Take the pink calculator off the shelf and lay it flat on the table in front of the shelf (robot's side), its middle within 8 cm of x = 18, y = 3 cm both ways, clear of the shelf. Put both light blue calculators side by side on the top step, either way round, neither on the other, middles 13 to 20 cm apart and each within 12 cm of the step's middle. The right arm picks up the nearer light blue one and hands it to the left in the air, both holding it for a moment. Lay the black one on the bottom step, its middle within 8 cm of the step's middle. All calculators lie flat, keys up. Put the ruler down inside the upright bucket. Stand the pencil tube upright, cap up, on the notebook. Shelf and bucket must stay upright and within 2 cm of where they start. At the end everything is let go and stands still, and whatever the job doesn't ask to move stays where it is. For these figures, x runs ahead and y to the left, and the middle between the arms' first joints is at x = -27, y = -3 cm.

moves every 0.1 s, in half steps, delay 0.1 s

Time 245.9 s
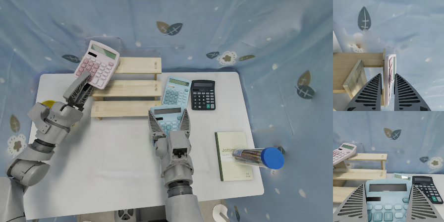C574 R508622280494547588600498508117e549595133 L441620311544495590499400495034e423592161

R501504492 L506504500500500500466
R504508496 L506502500500500500486
R504508496 L504508500498500500490
R504508496 L504508500498500500490
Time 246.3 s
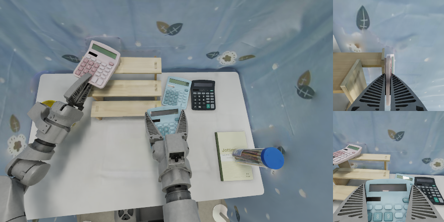C574 R507621279493547588600498509117e550595132 L441619312544494590499400494011e424592161

R504508496 L504508500498500500490
R504508496 L504508500
R502508496 L504508500
R502504498 L504508500
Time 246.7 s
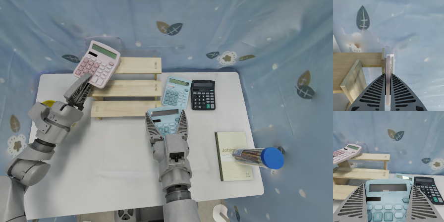C574 R507622279494547588600497509117e550595132 L441619312544494590499400494011e424592161

L504508500
L505484490
L505464480
L505464480
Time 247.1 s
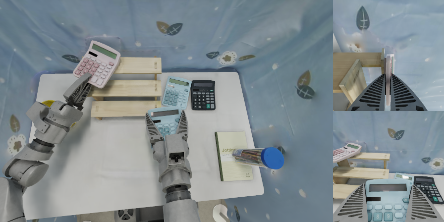C574 R508622279494548588600497509117e550595132 L441617310544497590500400497011e425593159

L506472474e506508466
L502478468e503508460
L498486466
L494486472
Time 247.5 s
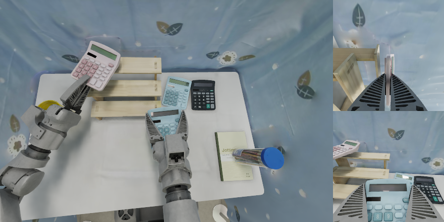C574 R508622279494548588600497509117e550595132 L443613306544496590499400496011e427594154

L500484478
L501486482
L501486484e494500477
L501488486e490500477
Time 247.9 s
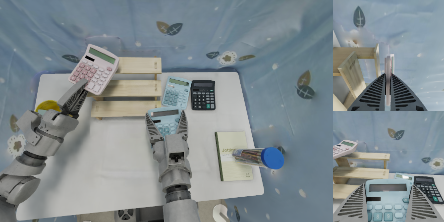C574 R508622279494548588600497509117e550595132 L443611302545496589498400496011e428595150

L493494487
L491490489
L495486490
L495488492
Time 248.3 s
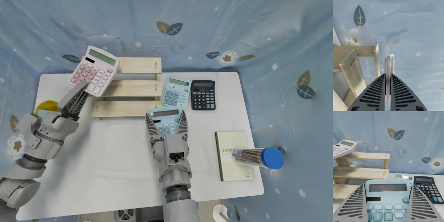C574 R508622279494548588600497509117e550595132 L443612300544496590499400496011e428595147

L496490494
L496490496e493498491
L496488498
L494492500
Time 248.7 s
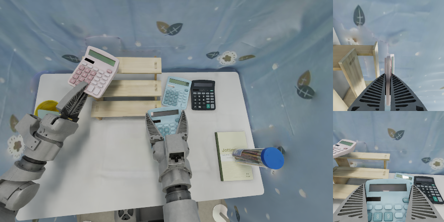C574 R508622279494548588600497509117e550595132 L443611299544496590499400496011e427595146

L494492500
L496490500
L496490500
L496490500
L496490500
L496490500
L496494498
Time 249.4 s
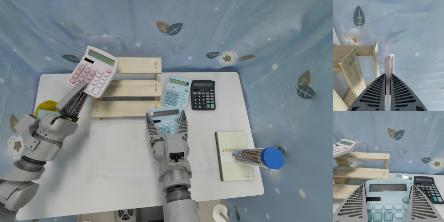C574 R508622279494548588600497509117e550595132 L443611299544496590499400496011e427595146

L498496498
L498496500
L500496500
L500496500
L500496500
L498496500
L498496500
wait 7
L512510479498496500490
L521520457496492502490
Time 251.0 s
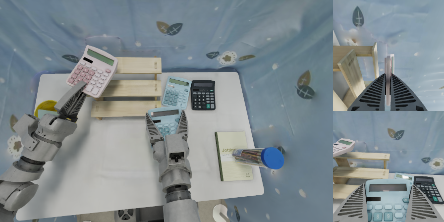C574 R508622279494548588600497509117e550595132 L442610298544495590500400495011e429595143

L530536442492492501490
L532542438492492499490
L532542438492490499490
L534544438492490501490
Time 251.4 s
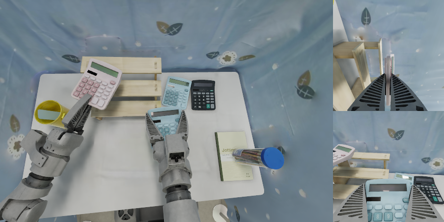C574 R508622279494548588600497509117e550595132 L448616287538499592501400499011e437596131

L532544438492490501490e538488422
L530542438492492501490e527482424
L525542436490490501490
L526544438492490501490
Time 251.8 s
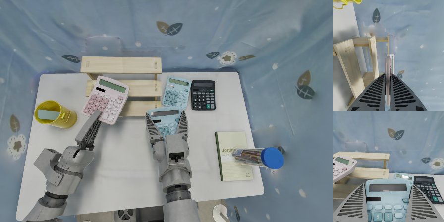C574 R508622279494548588600497509117e550595132 L453622277533504594502400503011e443594118

L528544440492490499490e521474435
L526544440492490499490e509472436
L521546435492492503490
L520548439492492505490
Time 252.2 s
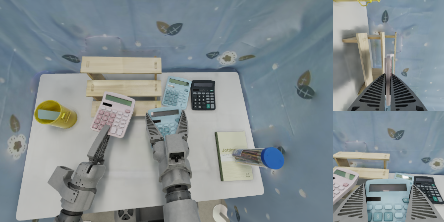C574 R508622279494548588600497509116e550595132 L459629266528508596502400508011e448589106

L524546442492492501490
L526546442492490501490e503470452
L526546442492490501490e493470455
L516550439492492503490
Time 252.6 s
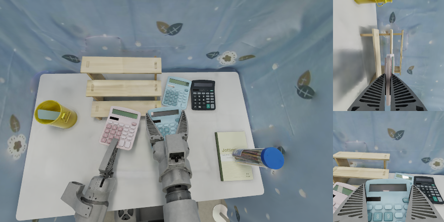C574 R508622279494548588600497509116e550595132 L464637255522512597503401512011e452584098

L520552439492492503490
L524550444492492503490
L515530465494494500490e487488483
L510530477e472496494
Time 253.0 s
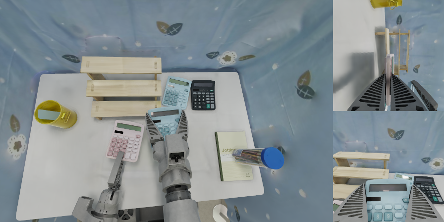C574 R508622279494548588600497509116e550595132 L469645245517517597503401516011e453580092

L504542474496498504490
L510540477
L511530483498498502490
L507518490e484502503
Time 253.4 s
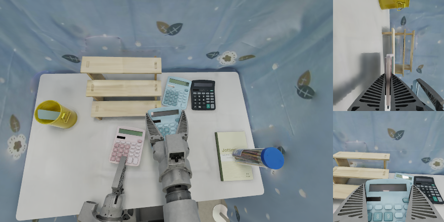C574 R508622279494548588600497509116e550595132 L470652240515519597504402518011e450580091

L504514498e477506506
L498518500
L500516502
L502512504
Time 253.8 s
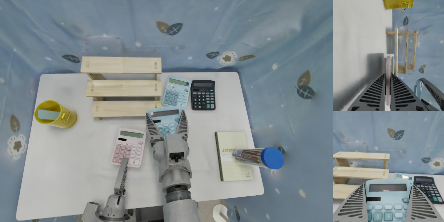C574 R508622279494548588600497509116e550595132 L470656239515519597504402519011e448581092

L500510504
L500508504e483506509
L500510502e483506509
L500512502
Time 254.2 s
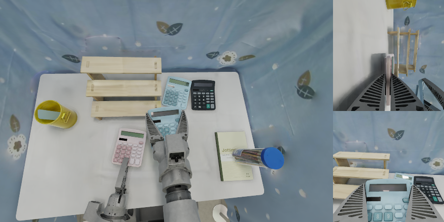C574 R508622279494548588600497509116e550595132 L470658239515519597503402519011e447582094

L500506502
hold
hold
hold
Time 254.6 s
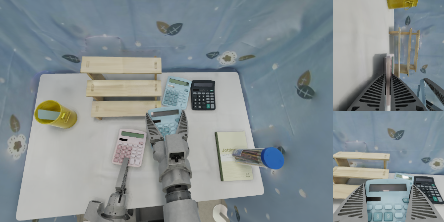C574 R508622279494548588600497509116e550595132 L470659239515519597504402519011e446582094

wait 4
L502502500490500501514
L500504500480500503500
L502506496476500502515
L504506494476500502505
L504502496486498501500
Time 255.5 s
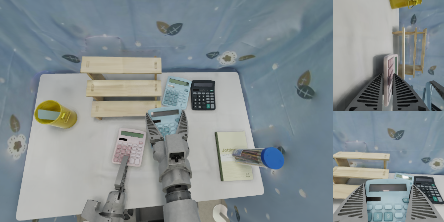C574 R508622279494548588600497509116e550595132 L470660240514532594507405531025e446580092

L504500496
L500502476e493488485
L495502458e488478475
L500490442502502500507
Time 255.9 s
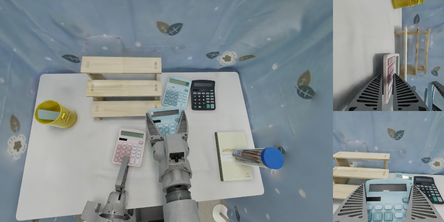C574 R508622279494548588600497509116e550595132 L470659238513535593506406535026e447578089

L511478433506504498507
L543456465516508497507
L570440503526510498500
L583436524532512498506
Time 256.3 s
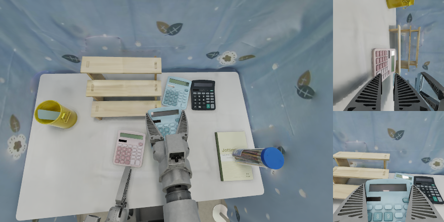C574 R508622279494548588600497509116e550595132 L476652230517526595506403525034e445574085

L582436532534512498500
L574450531530510500506
L562464528526508500500
L552470526522506498500
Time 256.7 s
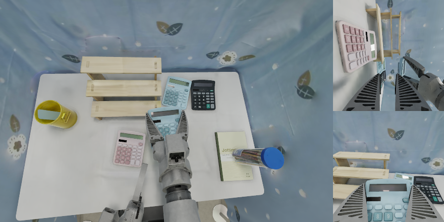C574 R508622279494548588600497509116e550595132 L492640235526504597506400502041e447579091

L535480519514502499500
L529486516510502499500
L531488514512504499500
L529488514512504499500
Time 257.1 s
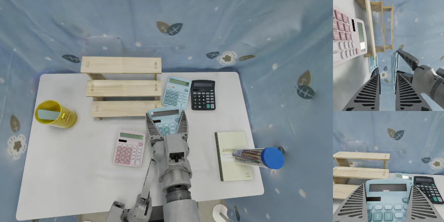C574 R508622279494548588600497509116e550595132 L500636238529492595505401490042e448584098

L525490514508502499500
L521490512506502498500
L517492509506502500500
L515494509
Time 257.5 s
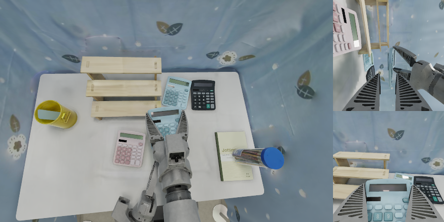C574 R508622279494548588600497509116e550595132 L504634240531487594504401485042e449587102

L514494507504500498500
L514494507e497510518
L514496507504500500500e495510518
L506502504504502502500
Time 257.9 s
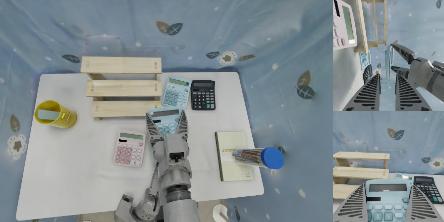C574 R508622279494548588600497509116e550595132 L506632241531484594503402482042e449588104

L504500502
hold
hold
hold
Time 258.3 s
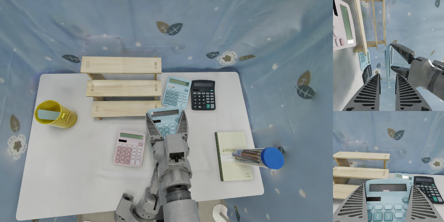C574 R508622279494548588600497509116e550595132 L507632241532483593504402481042e449589107

hold
L510498523
L517494541
L514494533
L512492529
L514496531
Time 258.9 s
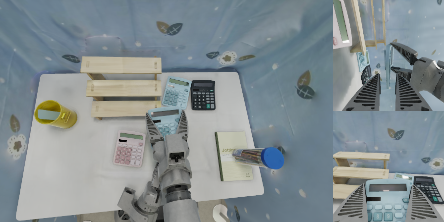C574 R508622279494548588600497509116e550595132 L508632247532483593504402480042e449591109

L514492531500498498500
L510494525
L509496519500498498492e499508520
L507496517500500500492e495508518
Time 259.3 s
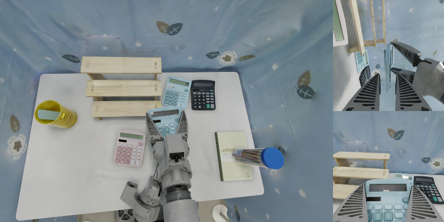C574 R508622279494548588600497509116e550595132 L511630251532482593503402480040e450592113

L499502516
L497500514
L499502512
L501502512
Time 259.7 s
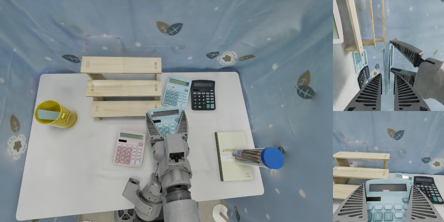C574 R508622279494548588600497509116e550595132 L512630254532482593503402480033e450593115

L501502512
L501500508
hold
L500500502500498498467
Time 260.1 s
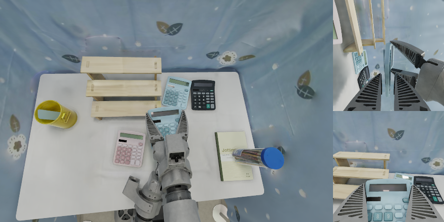C574 R508622279494548588600497509116e550595132 L512630255532482593504402480033e450593116

L500500502500498498467
L500498504500498498488
L500498504500498498490
L500498504500498498490e496502504
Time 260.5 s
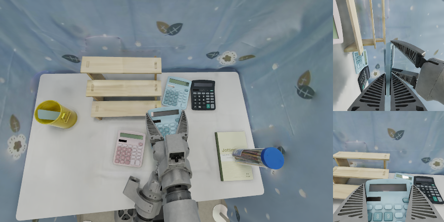C574 R508622279494548588600497509116e550595132 L512630255532482593504402480011e450593116

L500498504500498500490e496502504
L498498502
L498498502
L498498502
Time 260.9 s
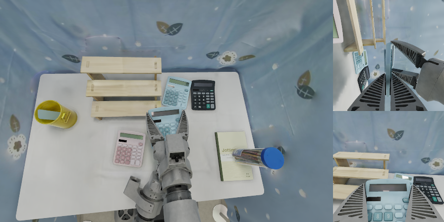C574 R508622279494547588600497509116e550595132 L512630255532482593503402480011e450594117

hold
L498498502
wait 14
R498502498500500500514
R498502498500500500505
hold
hold
hold
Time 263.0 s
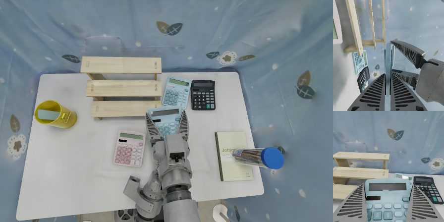C574 R508622279494547588600497509119e550595131 L512630255531482593504402480011e450594117

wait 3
R504488478
R505476456
R514470443
R523468437
R524472444
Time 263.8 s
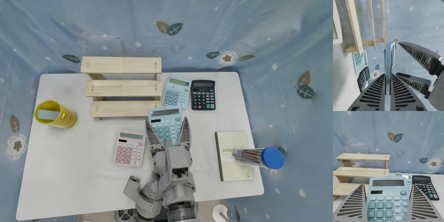C574 R509617271494547588600497509119e552593126 L512630255531482593504402480011e450594117

R544482467496502500500 L485496511
R567488487494502498500 L472492522498500498490
R575488495496502500500 L462492529
R542494495 L476494520
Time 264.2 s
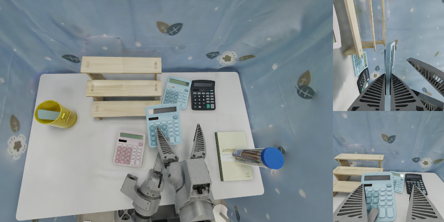C574 R519612265495549587600497507119e554592120 L509629258531482593503402480011e448594117

R540500505496502500500 L468490528
R557500518 L451486541498500500490
R568492527498502500500 L438482550
R539492519 L464486531498500500490
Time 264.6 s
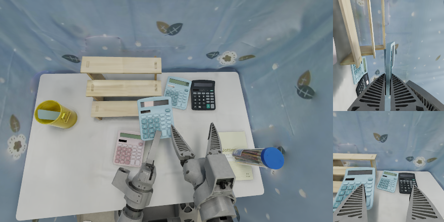C574 R532612268497551586600497505119e556592122 L500627265531484594503402482011e444594119

R532506524498500500500 L464486531
R544520535498502500500 L451486539
R553528542 L440482548498500500490
R530516528498500500500 L466486532
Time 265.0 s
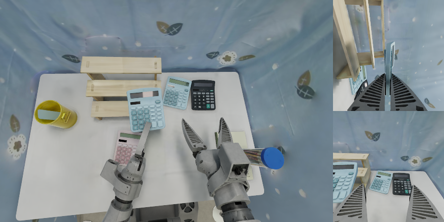C574 R539615272498552585600497504119e557594126 L492625271531485594503402483011e440594121

R526522528 L466484532
R530538534498500500500 L453486541498500498490
R537548541 L440480550
R522528530 L464484531
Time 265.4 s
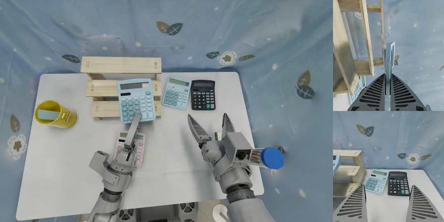C574 R546622278499553584600496504119e560595130 L484623279531486594503401484011e435595124

R522532528500502500500 L464484533498500500490
R524544534 L453484541
R529554538 L442476548
R524532528 L464484531
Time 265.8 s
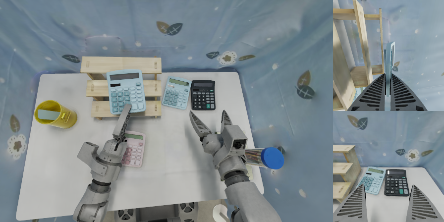C574 R549632283499554584600497503119e562596133 L475620286531487594503401486011e431595128

R524532528500502498500 L464488533498500500490
R526546534 L453488541
R530556536 L440480548498500498490
R522534526 L462486533
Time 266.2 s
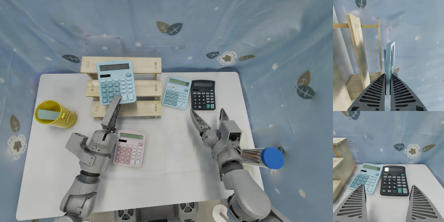C574 R553642288499555584600497503119e564596135 L467618293530488595503401487011e427594133

R522532528500502500500 L464486533
R526544534 L453486541498500500490
R529554538 L442480548
R522532528 L464484531
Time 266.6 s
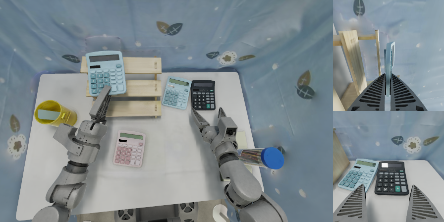C574 R556652293500555583600497502119e565597139 L458616300530489595503401488011e423594139

R513506517 L472494532
R505494510 L473502536498500498490
R503492508 L469496538
R504492506 L476496532
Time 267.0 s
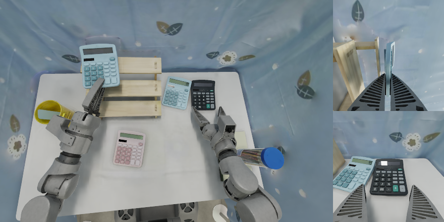C574 R558655295500555583600497502119e566597141 L453616307531490595503401489011e420593145

R504492506 L480496525e500498522
R504494506 L489500515e505500516
R504494506 L501506510
R504492506 L506508506
